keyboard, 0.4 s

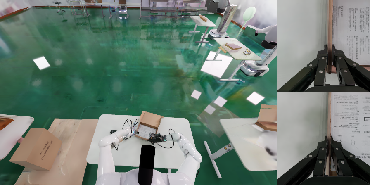R 124 1367 527, -57 79 23, 32 -5 95, 4. L -22 1359 623, 18 89 43, 95 -4 -32, 8. Camera 1406, 1 73 68, 100 -1 0

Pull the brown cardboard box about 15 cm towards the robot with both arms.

R> a14 f1 s49 i3 e4 j8 x4 L> a6 f1 s39 k4 e4 j1 x8
